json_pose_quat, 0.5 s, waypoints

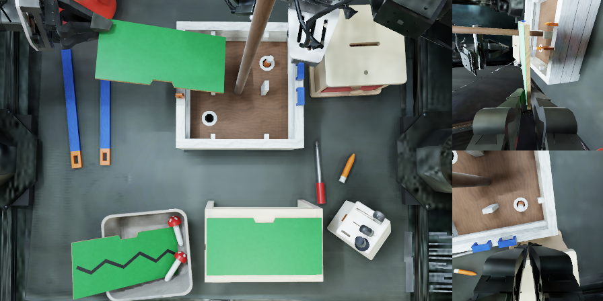R 203 -131 178, 1 0 -100, 98 -18 1, 0. L 203 176 193, 11 -94 -33, -6 32 -95, 5. Camera -2 3 701, 3 -3 -100, 0 -100 3
{"right": {"position": [0.203, -0.131, 0.178], "rotation": [0.005, 0.769, 0.640, 0.003], "gripper": 0.000}, "left": {"position": [0.203, 0.176, 0.193], "rotation": [0.026, -0.057, 0.812, -0.580], "gripper": 0.005}}

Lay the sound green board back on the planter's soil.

{"left": {"position": [0.241, 0.168, 0.197], "rotation": [0.044, -0.076, 0.817, -0.570], "gripper": 0.000}}
